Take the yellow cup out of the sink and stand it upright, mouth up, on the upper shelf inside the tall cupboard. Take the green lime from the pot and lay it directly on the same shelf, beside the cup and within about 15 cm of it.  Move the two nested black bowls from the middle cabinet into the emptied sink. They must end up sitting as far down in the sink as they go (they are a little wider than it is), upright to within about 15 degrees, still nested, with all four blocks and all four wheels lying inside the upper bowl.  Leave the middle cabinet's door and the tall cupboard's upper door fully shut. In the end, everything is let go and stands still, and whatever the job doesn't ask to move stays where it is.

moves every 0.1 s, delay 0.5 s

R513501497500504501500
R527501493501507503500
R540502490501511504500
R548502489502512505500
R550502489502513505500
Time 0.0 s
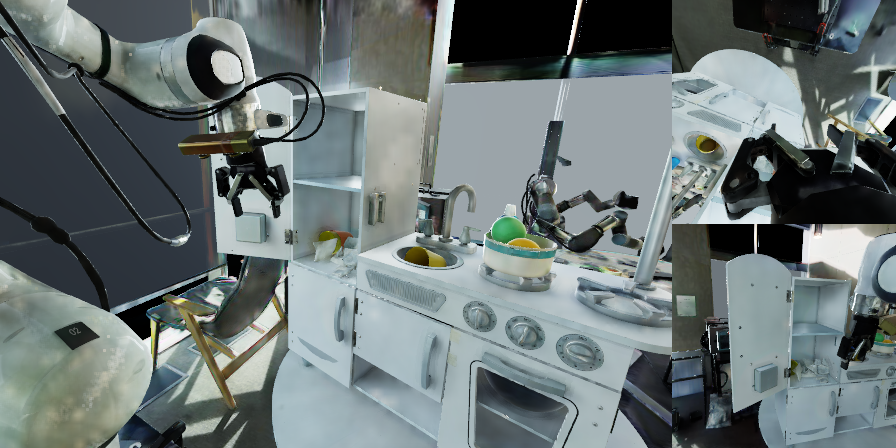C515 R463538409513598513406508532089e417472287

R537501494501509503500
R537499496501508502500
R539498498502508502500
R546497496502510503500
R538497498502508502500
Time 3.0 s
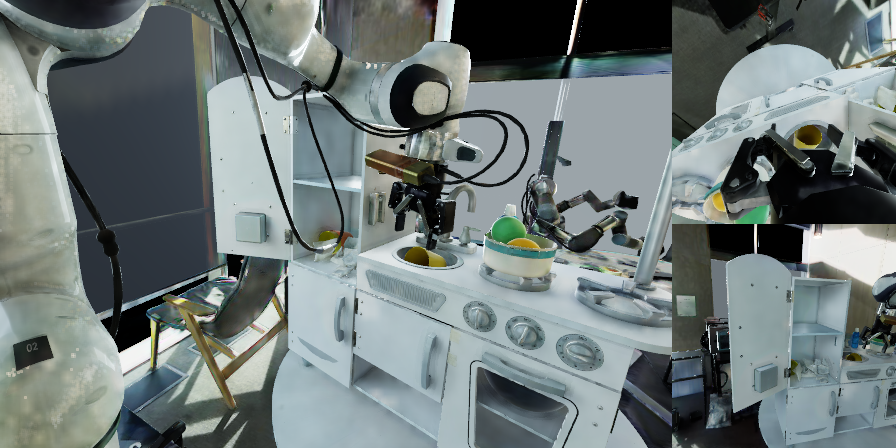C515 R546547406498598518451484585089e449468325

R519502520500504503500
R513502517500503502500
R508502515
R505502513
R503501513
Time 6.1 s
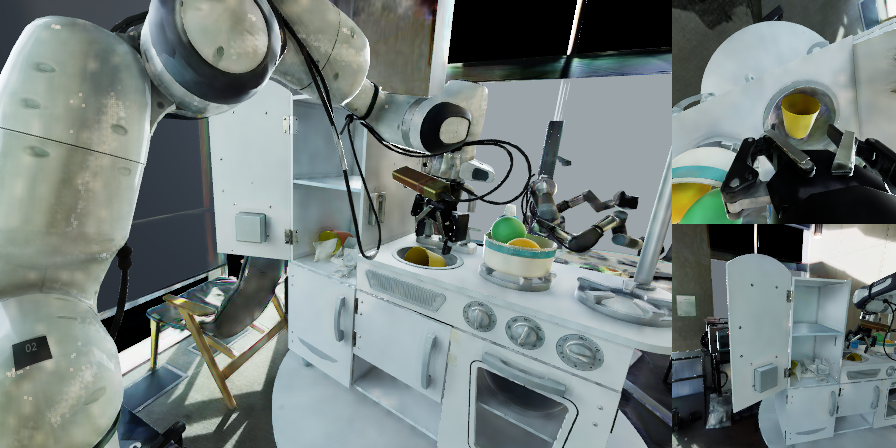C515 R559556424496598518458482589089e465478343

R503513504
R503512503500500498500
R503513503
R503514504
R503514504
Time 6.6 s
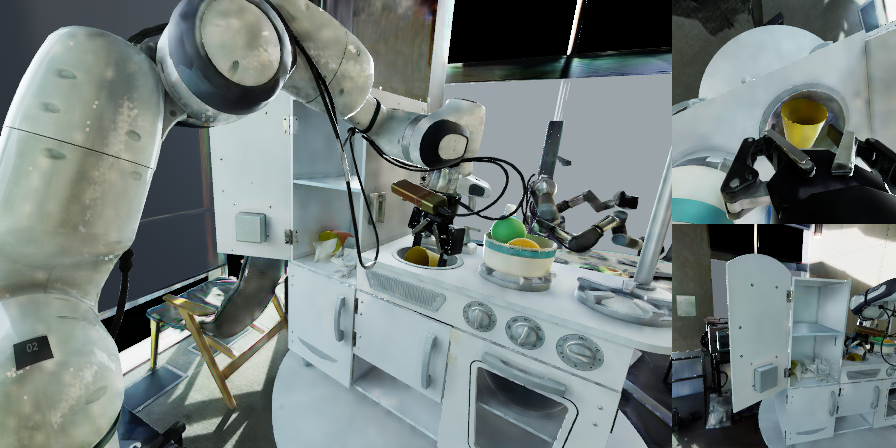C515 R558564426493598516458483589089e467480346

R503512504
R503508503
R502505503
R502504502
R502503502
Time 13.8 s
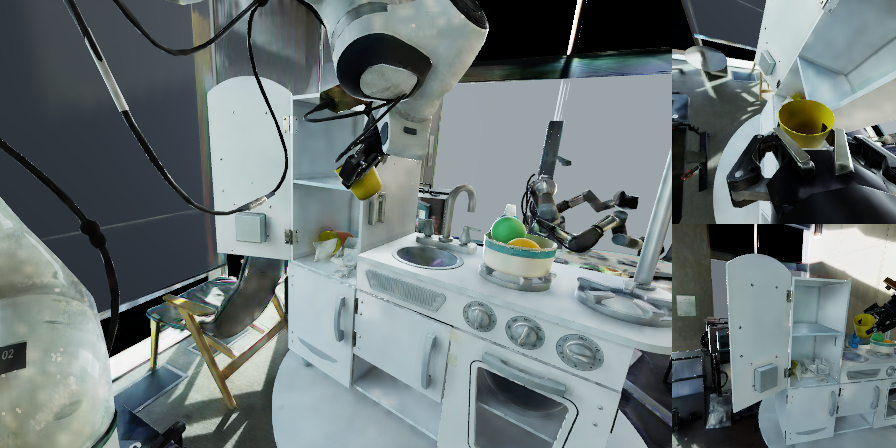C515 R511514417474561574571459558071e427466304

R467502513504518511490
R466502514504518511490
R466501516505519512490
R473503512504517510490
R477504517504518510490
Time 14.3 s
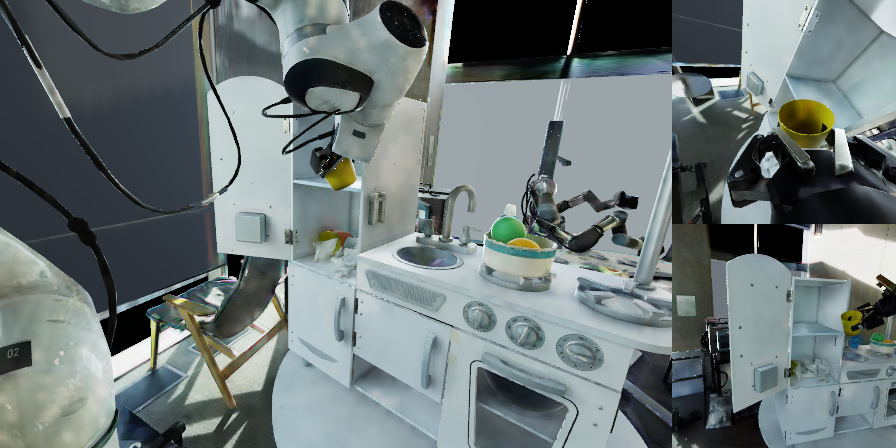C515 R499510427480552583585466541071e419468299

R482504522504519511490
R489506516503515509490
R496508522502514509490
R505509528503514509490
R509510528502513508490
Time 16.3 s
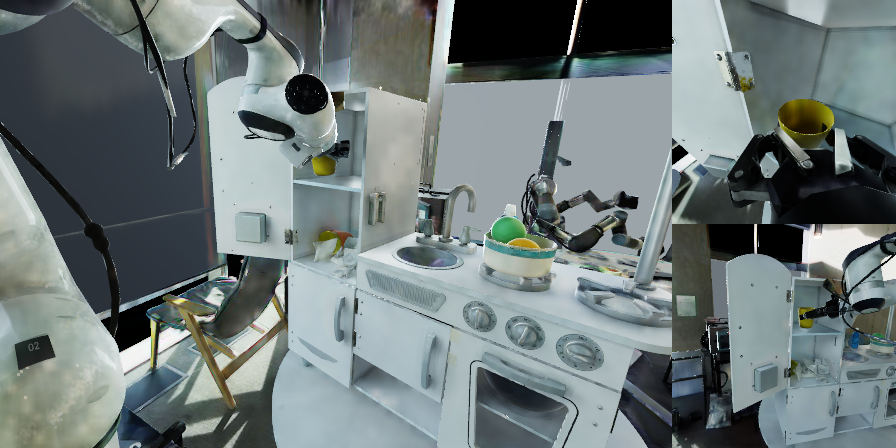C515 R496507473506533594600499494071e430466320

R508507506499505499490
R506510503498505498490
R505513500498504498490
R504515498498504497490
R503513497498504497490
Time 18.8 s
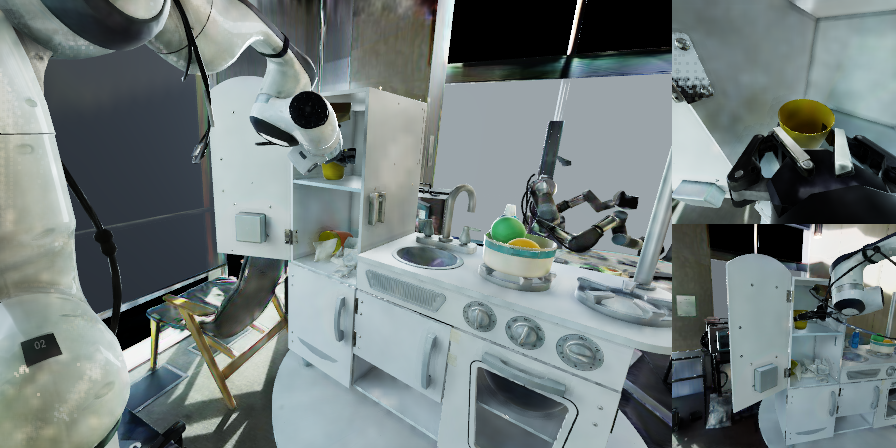C515 R501511482513532594599500486071e437467329

R498501499499499500506
R498494502
R498490503
R498490503
R498490503
R498491502
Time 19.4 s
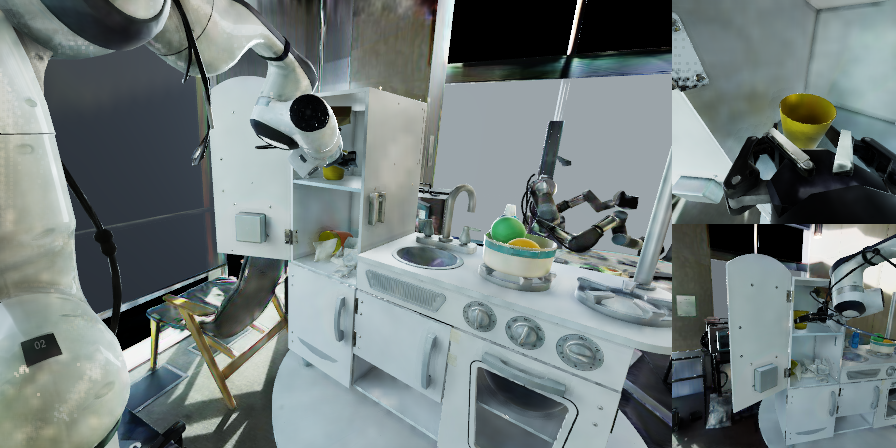C515 R502514480513534593599500486083e437467329

R499494501
R499497501
hold
hold
R497501486
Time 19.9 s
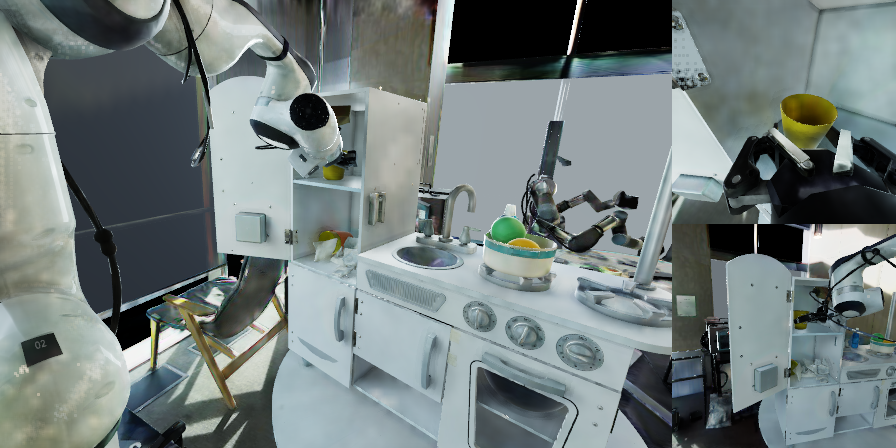C515 R501512481513533593599499486082e437467329

R496500471
R492499457
R488499446500499498500
R484498441499498497500
R485500450499498497500
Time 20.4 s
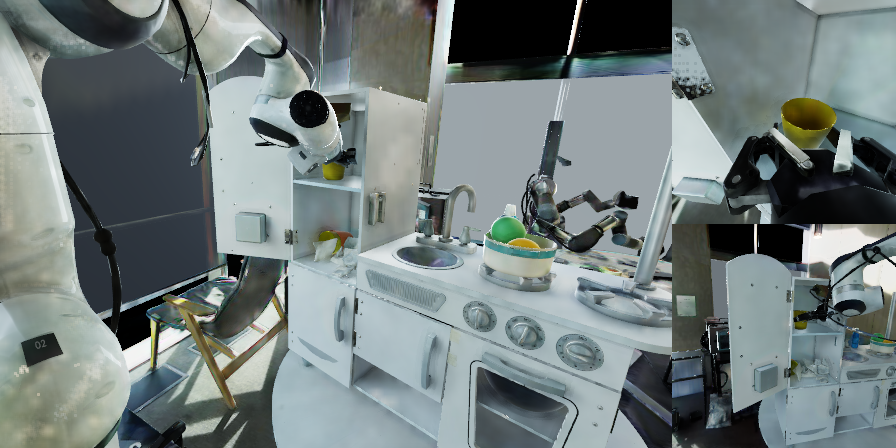C515 R501511481513533594599500486082e436467327

R481501451498497495500
R478503451497495494500
R475503449497494492500
R479503456497495494500
R480502454497495492500
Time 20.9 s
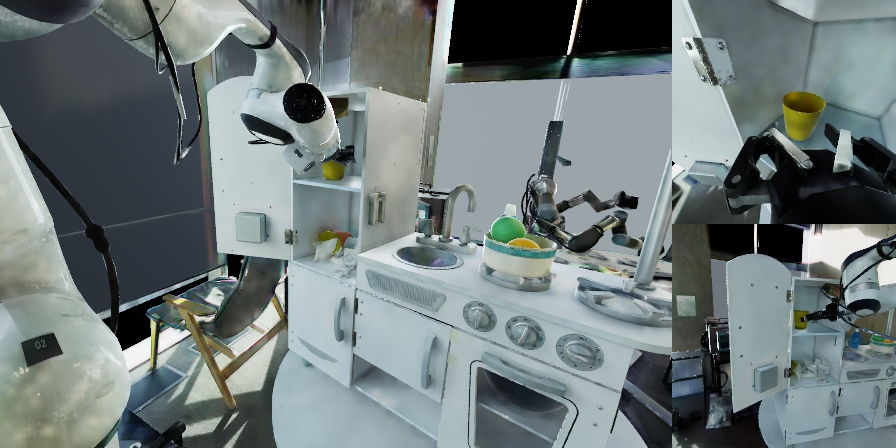C515 R498509468513533594599498487082e430466318

R480502452497494491500
R481503452497493490500
R488503448496492488500
R494503445495490485500
R498504456496492488500
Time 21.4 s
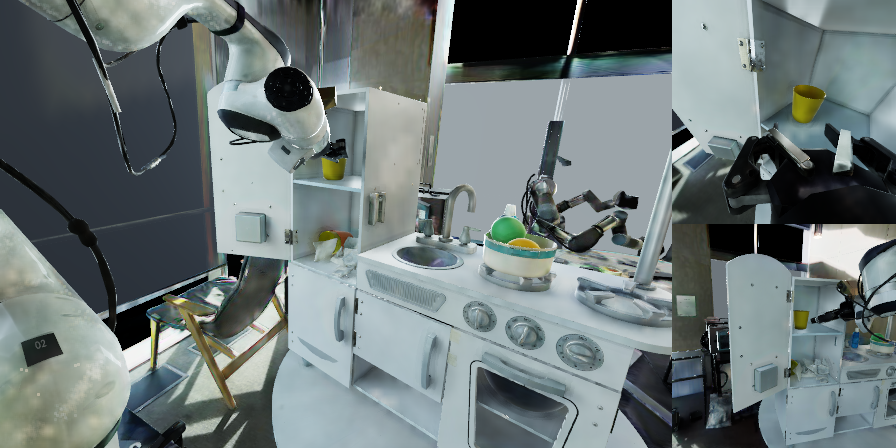C515 R492508454510534593599489494082e420467305

R509505459496491486500
R519507462496490483500
R521507470496491485500
R527507471496490484500
R531507471495489482500
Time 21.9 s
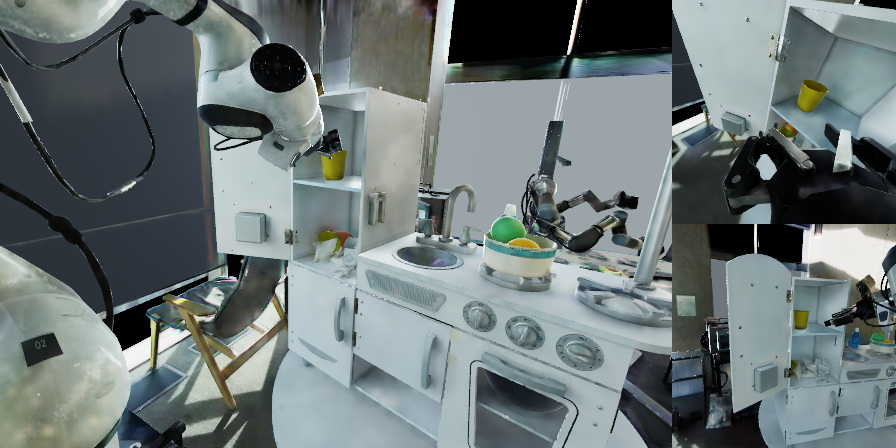C515 R488507439505538592597475505082e412471293

R528505475496490483500
R531502475496489482500
R534500475496488481500
R531499480497489483500
R535499479496489482500
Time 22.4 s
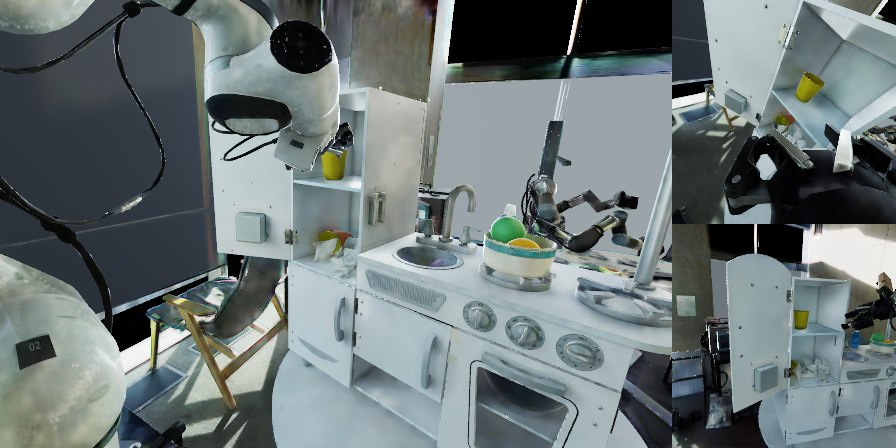C515 R495509427502543590590460518082e410473287

R538501479495488481500
R535501483496489483500
R538501481496488483500
R540502479495487481500
R536502482496489483500
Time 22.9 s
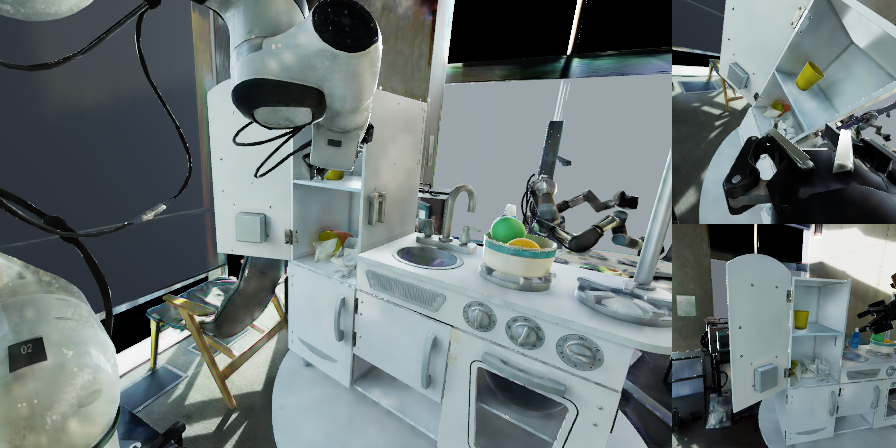C515 R505510416499547588578445530082e411473287

R539501480495488482500
R540501479495487481500
R536500482495488483500
R539501481495487482500
R542502480494486480500
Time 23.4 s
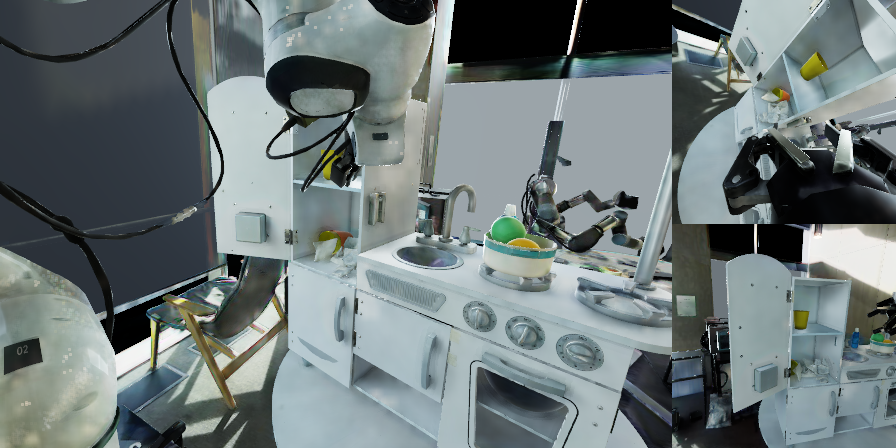C515 R516510407498553585561433543082e416471289

R536501485495488483500
R539502485495487482500
R543503485495486480500
R535502490496488483500
R539503491495487482500
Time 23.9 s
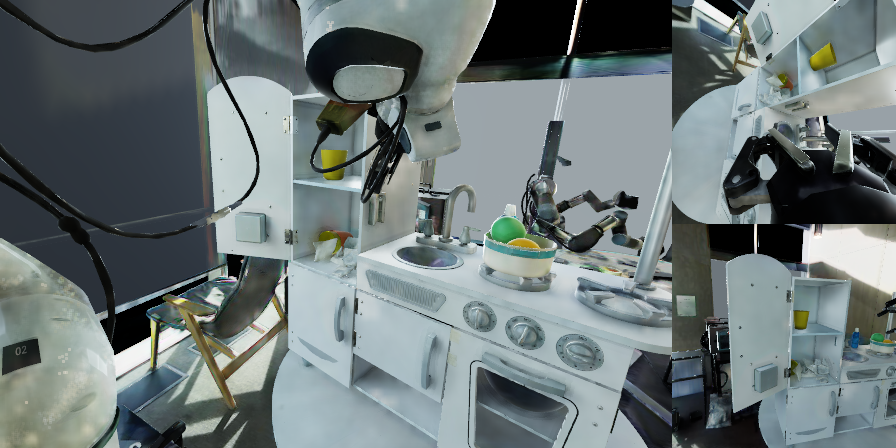C515 R527511398498558581540426554082e421470292

R542504492494485480500
R547504494493483477500
R551505496493482475500
R553507501492481475500
R554509504492481475500
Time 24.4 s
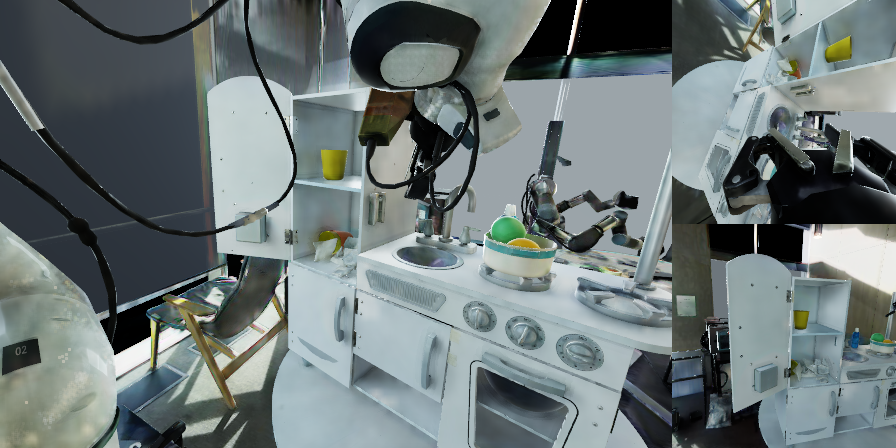C515 R539513391501563578519424562082e428468296

R554509508492481475500
R555510510492481474500
R556510512492481474500
R557510514492482474500
R558509515493482473500
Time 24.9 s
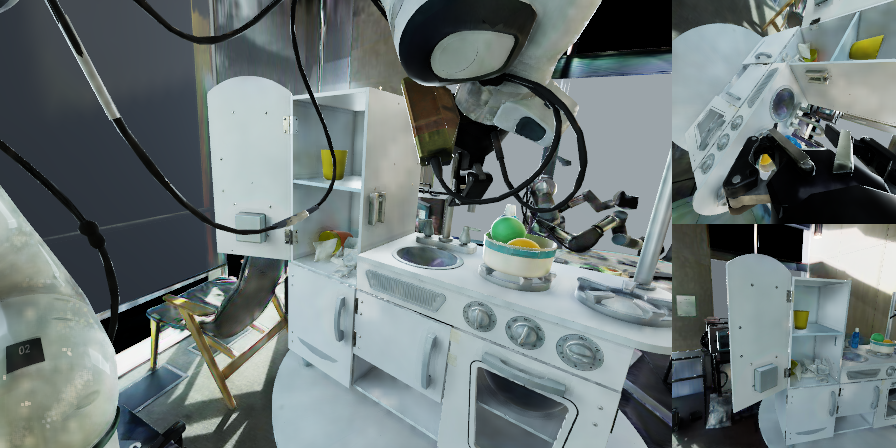C515 R554515387505568573486428568082e437467303

R560508516493483473500
R547505515496487479500
R544506516496488481500
R540506516497489481500
R539506515498490482500
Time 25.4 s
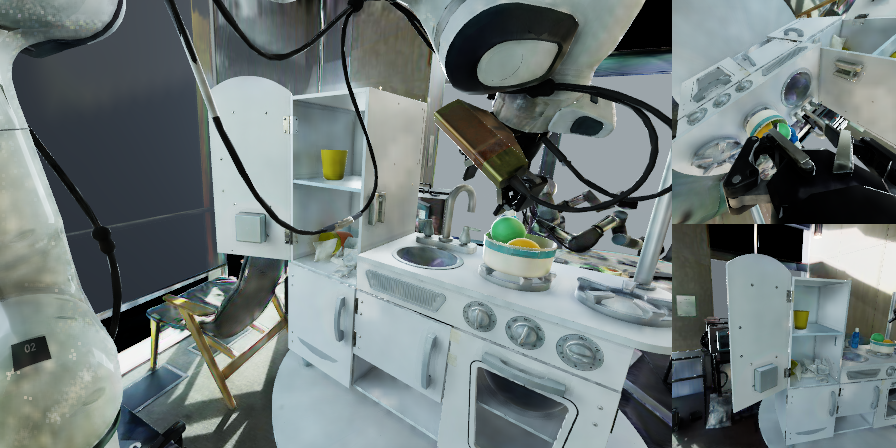C515 R570520388510574567454444569082e447467313

R532505512499492485500
R525506513499494488500
R521507513500495490500
R518506514500496491500
R516506514501496492500
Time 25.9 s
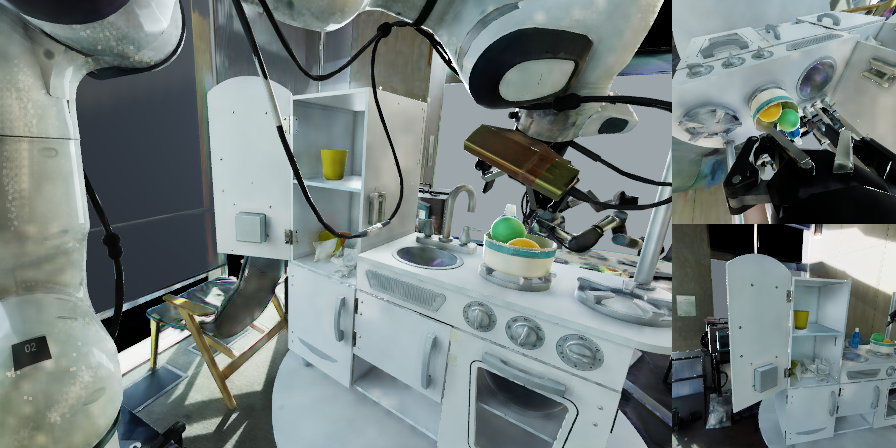C515 R582524392516576563434460564082e455469322

R515505514501496492500
R514505514501497492500
R514505514501497492500
R513505514501497492500
R512503512501497493500
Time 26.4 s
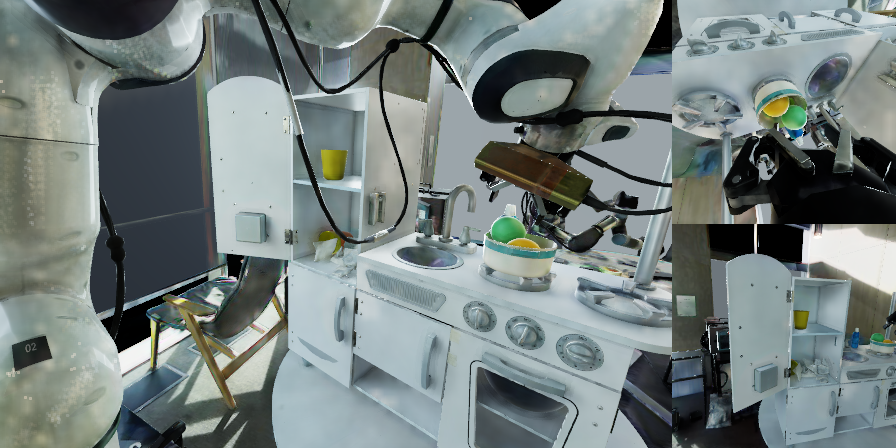C515 R586527394518576562429466562082e458470325

R511502510501498494500
R511500508501498494500
R511499508502498494500
R511498507502498494500
R510498507502498495500
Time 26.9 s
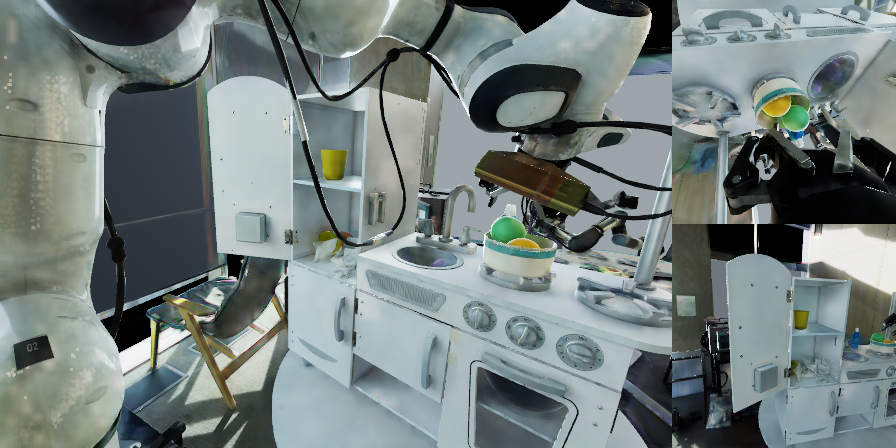C515 R587529396519576562427469560082e459471327

R509500506501499496500
R507500504
R505500502
R502499500
hold
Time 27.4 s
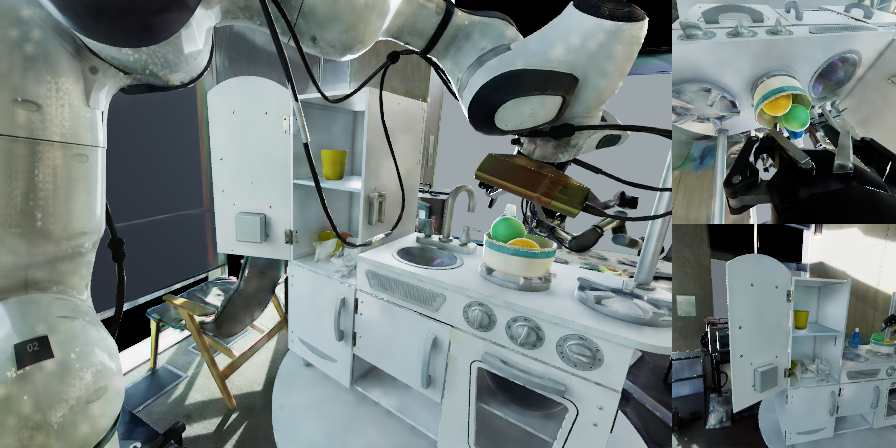C515 R588529397520575563425470559082e460471327

R500499498
hold
hold
hold
R498500500
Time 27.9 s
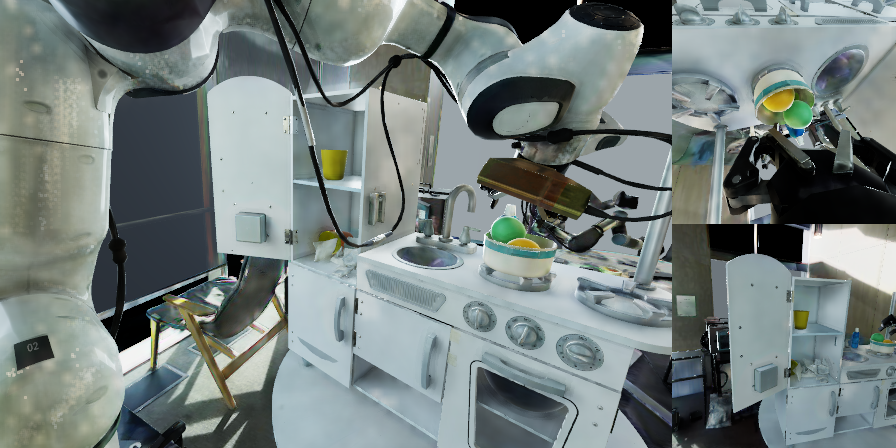C515 R590529399521574563424472559082e460472329

R498500500
hold
hold
hold
hold
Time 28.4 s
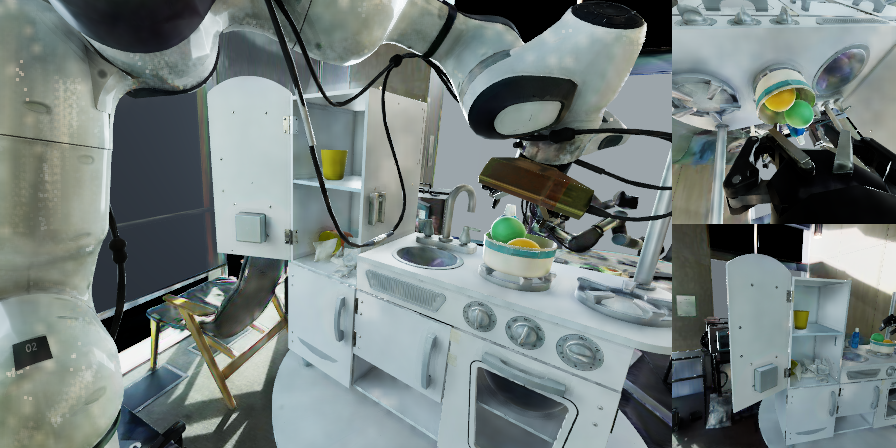C515 R590529398522574563424472559082e461472329

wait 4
R499502501500495500493
R499504502500490500493
R500507503500483501495
R505509504500479500500
R509514509499483500500
R511518514498488499500
R510520517498493500500
R507517517498495500500
R506513514499496500500
R505509510
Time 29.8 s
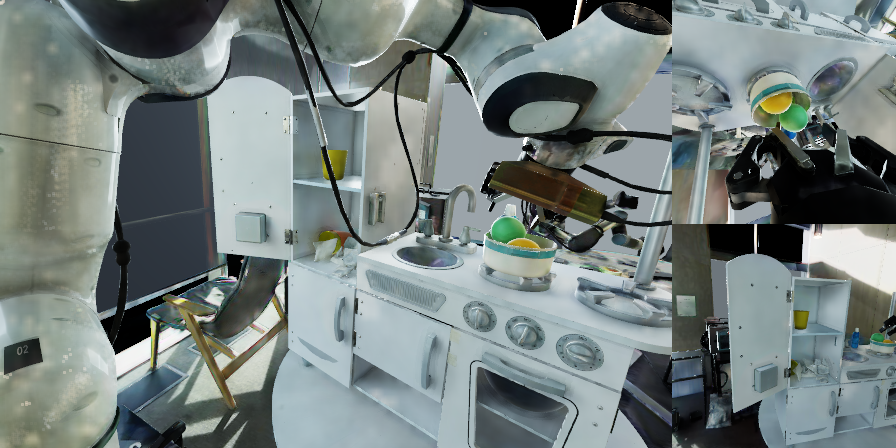C515 R588531398510573567415470544075e464473330

R505507508
R505506507
R505507507
R505506507
R505505505
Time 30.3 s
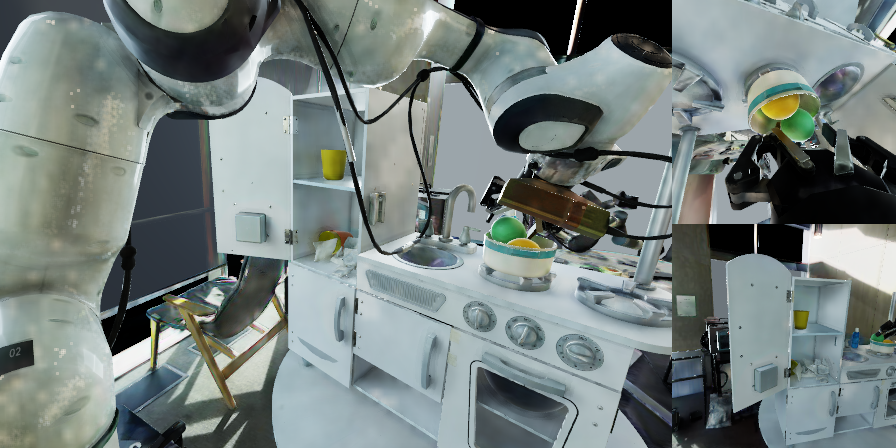C515 R590537404506574567413471539075e469477334

R506503504
R506502502
R506501502
R506501502
R506501502
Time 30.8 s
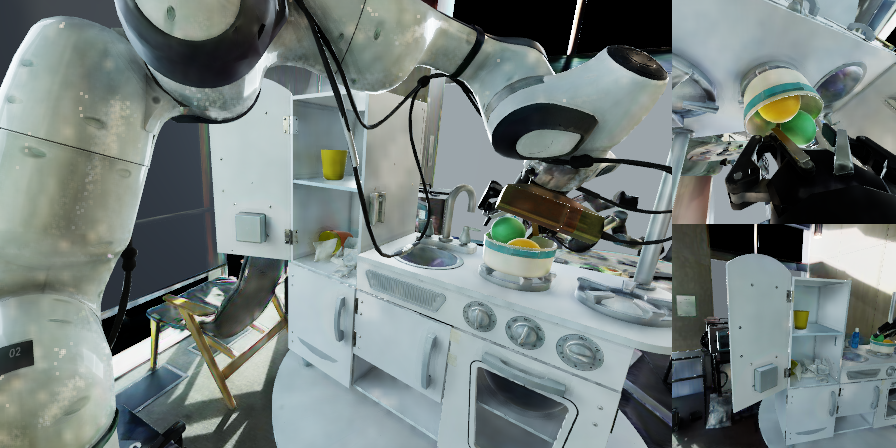C515 R590539406505574567413471538075e470478335

R505502502
R504502501
R502501501
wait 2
R498499499
R498499499
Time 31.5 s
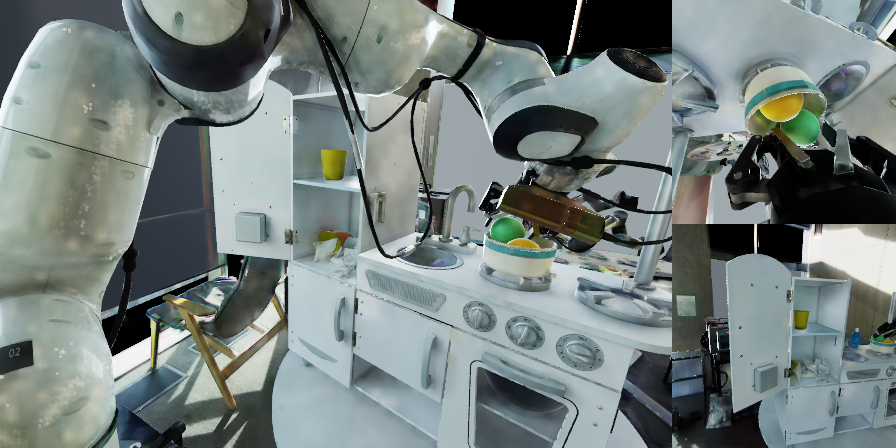C515 R591540406505574567412471539075e471478336

R498499499
R498499499
R498499500
R498499500
R498499500
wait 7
R499499499500501500460
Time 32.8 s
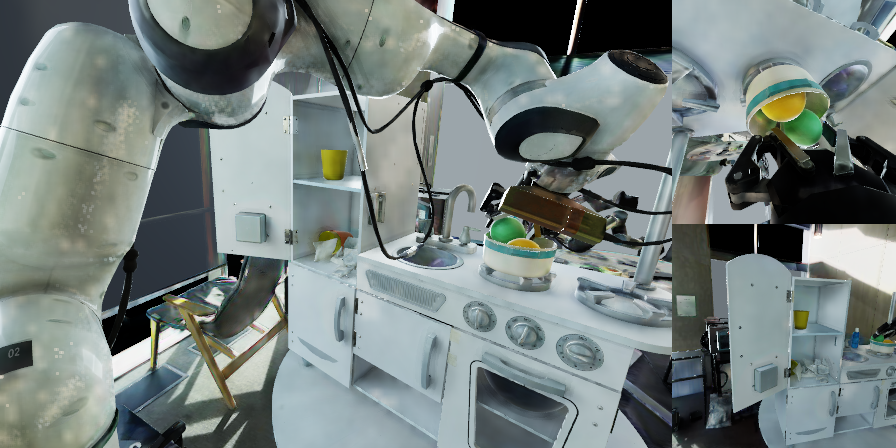C515 R591540406505574567412471538075e472479336

R499500499500501500460
R499500499500501500460
R499501499500501500460
R499502500500501500460
R499502500500501500460
R499502500
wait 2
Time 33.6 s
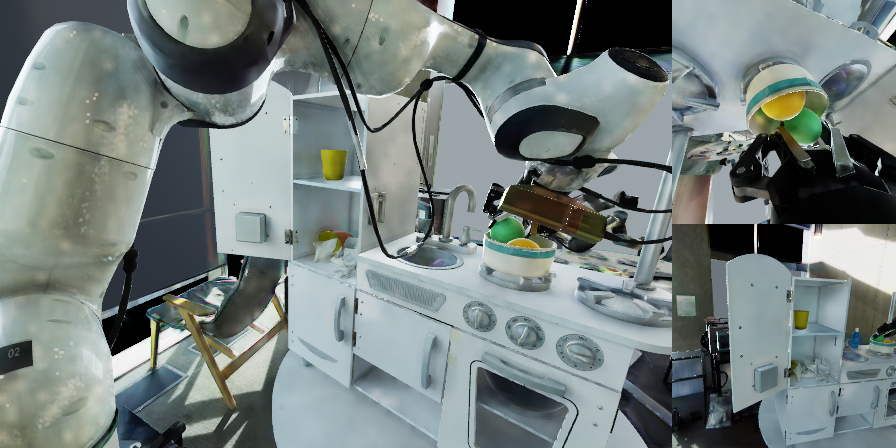C515 R591539406505574567412472538062e471479336

hold
hold
hold
hold
hold
hold
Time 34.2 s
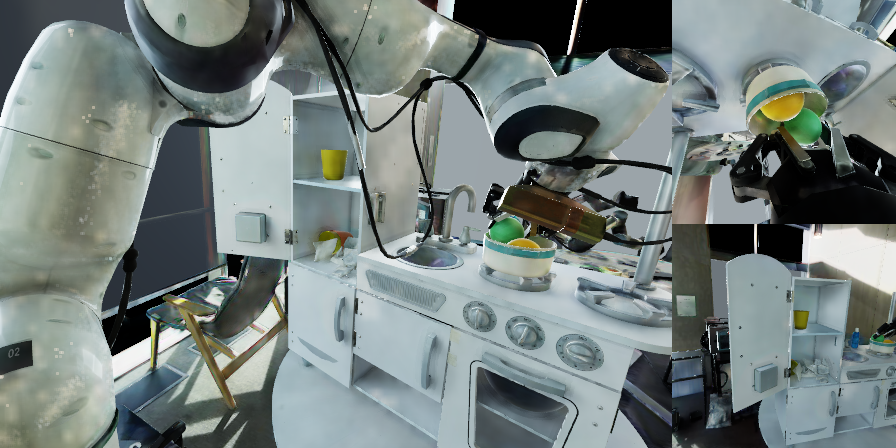C515 R591539406505574567412471538062e471478336

hold
hold
R500486500
R500472500
R491455499
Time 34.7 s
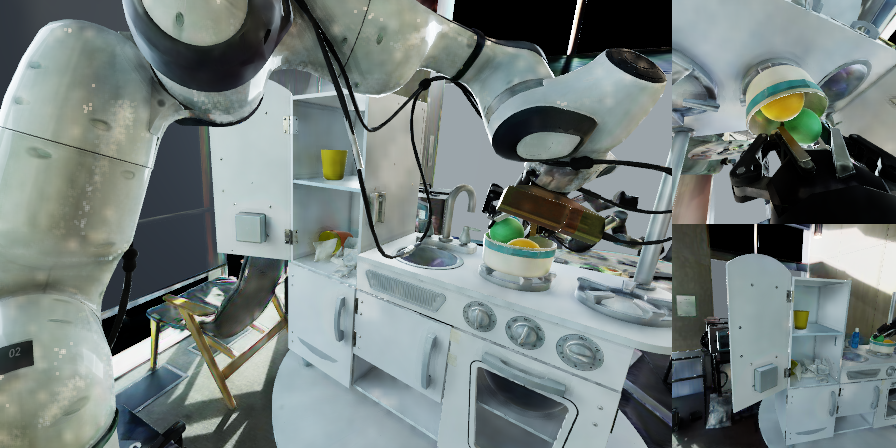C515 R591539406506574567412472539062e471478336

R482443498499501498490
R467451496498501498490
R456463494498502497490
R450477492499503496490
R458489491499503497490
R455493490500503497490
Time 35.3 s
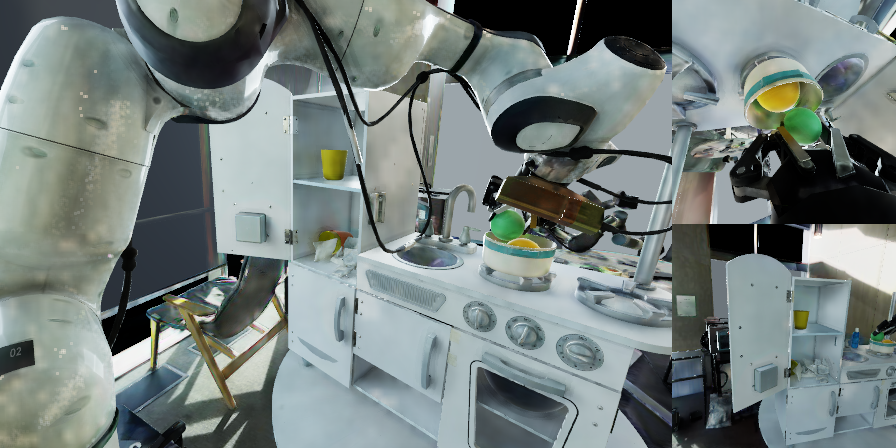C515 R590532407508573568413472541062e467476334

R454493489500504497490
R450491489500505496490
R457490491500503496490
R455488491500503496490
R455488489500504496490
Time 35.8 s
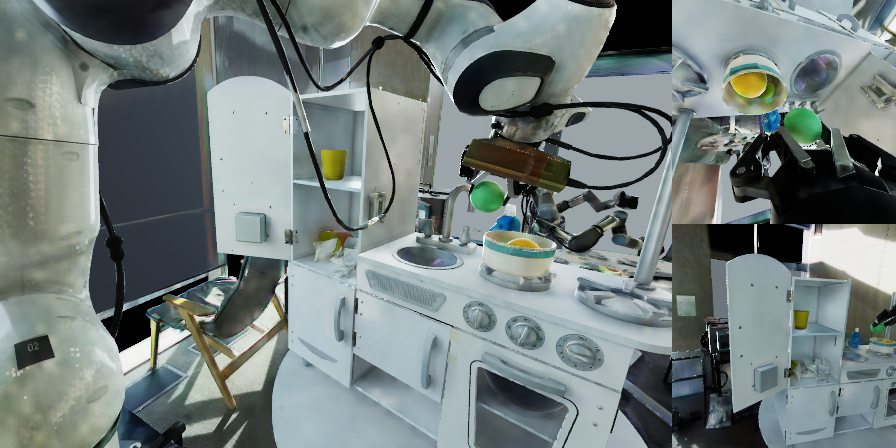C515 R577521407513573566413476544062e455469324

R452488489499505495490
R461489490499504496490
R460489489500504495490
R460489487500505495490
R458489486499506495490
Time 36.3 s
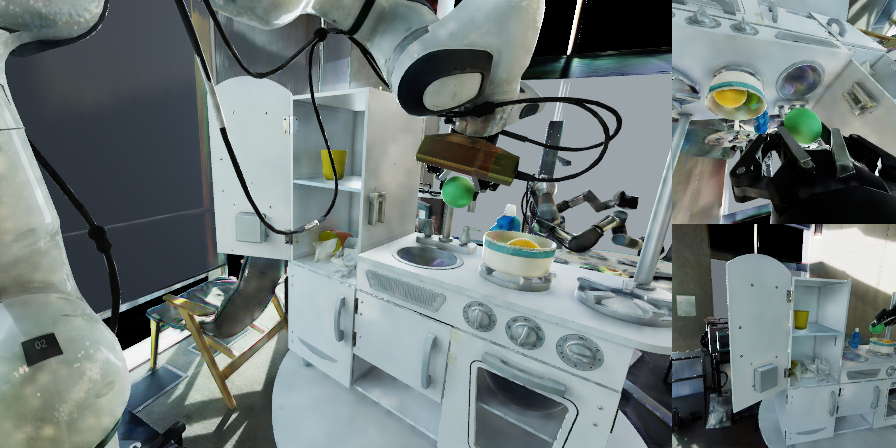C515 R561519406520573566415479548062e441466311

R466490487499505496490
R465489488499505495490
R464489488499506495490
R461489489499506494490
R470490490499505495490
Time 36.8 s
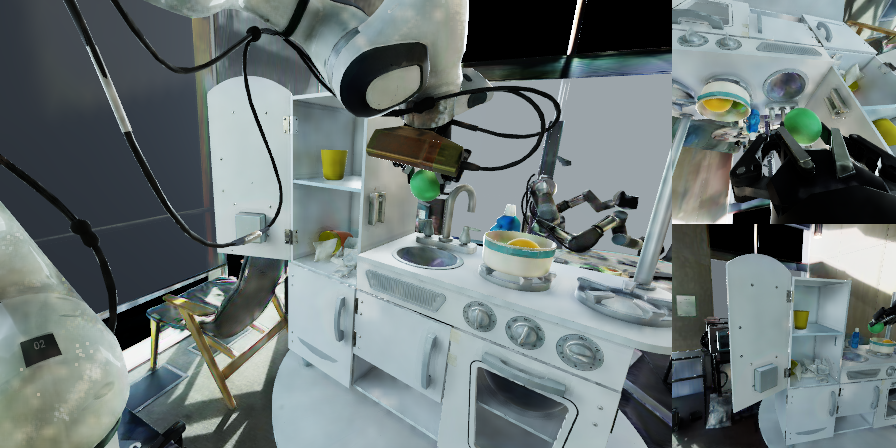C515 R545516407526571565417483552062e429467300

R469490493499506495490
R469491496498506495490
R465490500498507494490
R463491506498507494490
R463491510499507494490
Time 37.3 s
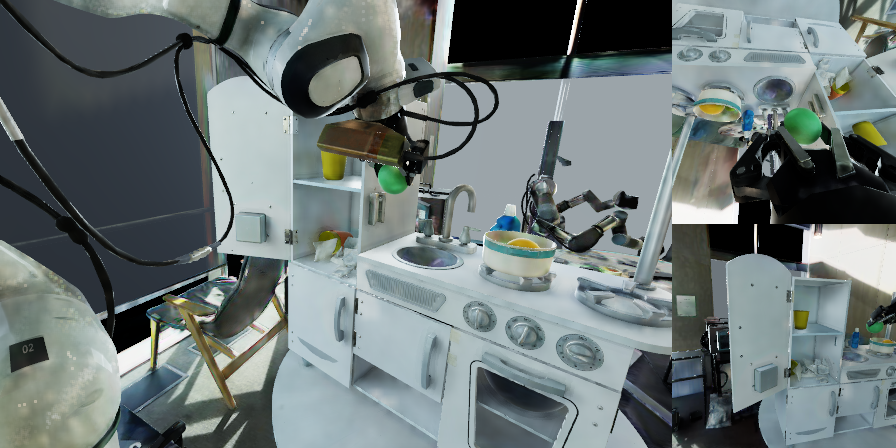C515 R529513406533569564418487556062e416471292

R465491513499507494490
R479493507499506496490
R482494511498506496490
R483494516498506496490
R479493523498507495490
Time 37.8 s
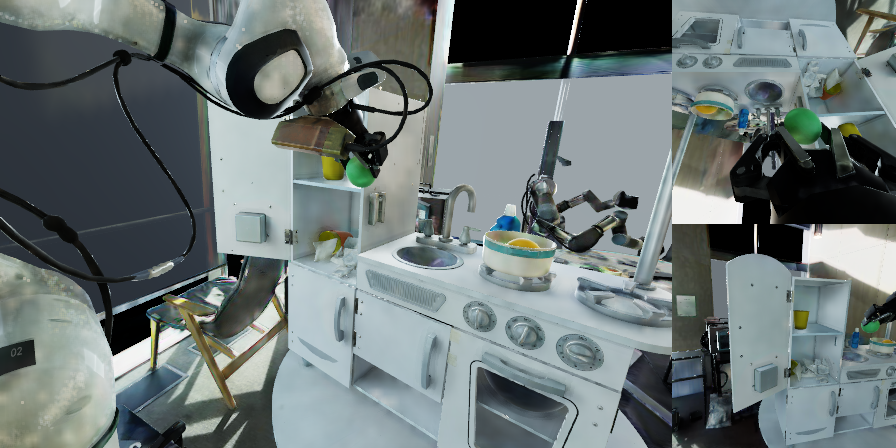C515 R513511410540568562421491560062e404475288

R484494520499506496490
R486493524499506496490
R488493528499506496490
R489492530499506496490
R499492539499505497490
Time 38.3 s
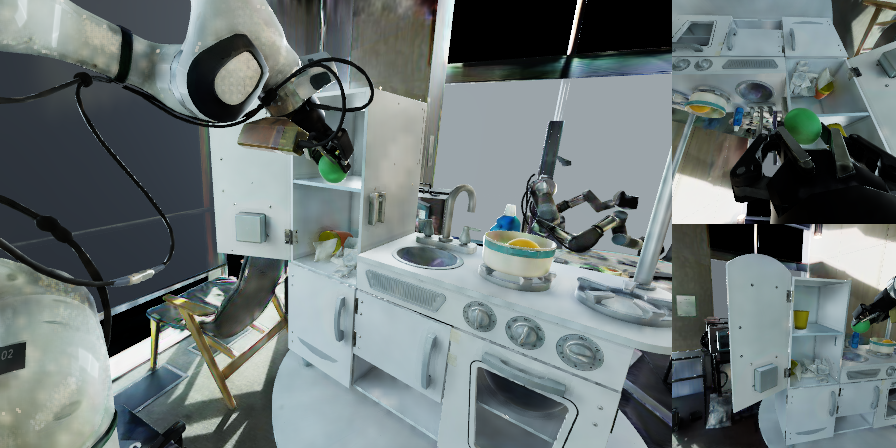C515 R500510417546566560423494564062e396479289

R509491545499504497490
R516491542499503498490
R528494544
R536495545
R542495548
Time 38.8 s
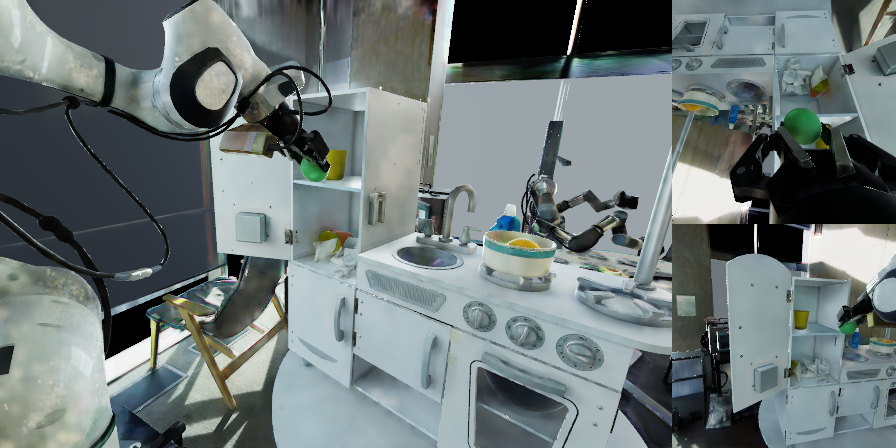C515 R491511427552563558427498568062e392479295

R535495540
R537495541
R537494541
R538493541
R537493539
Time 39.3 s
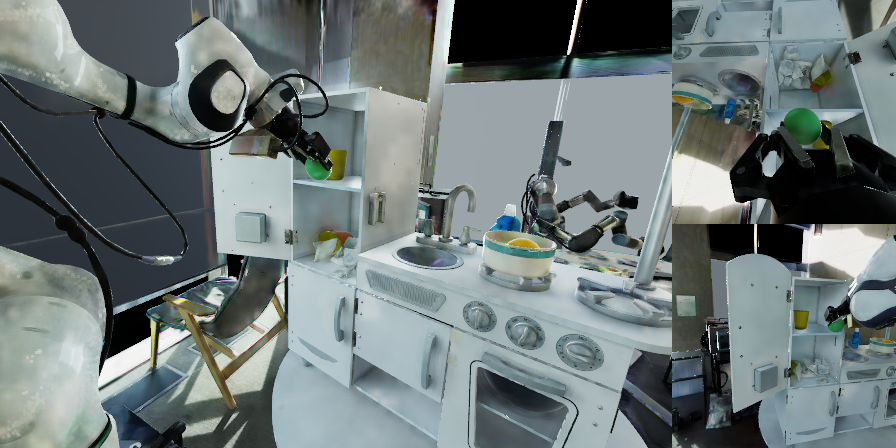C515 R497511438556561556429501570062e395476306

R530493531
R527494527
R524495523
R522496521
R522496519
